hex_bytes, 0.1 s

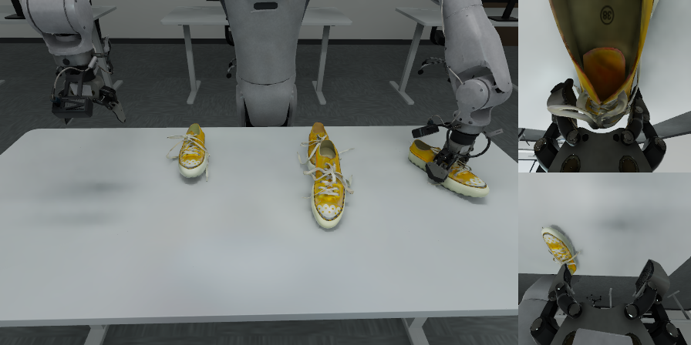R -388 362 669, 0 100 1, -100 0 -6, 119. L 544 541 712, 0 100 -1, 90 0 43, 92. Camera 559, 0 60 80, 100 -1 0

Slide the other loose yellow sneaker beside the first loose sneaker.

80080080080080080002580C80076D800800800939
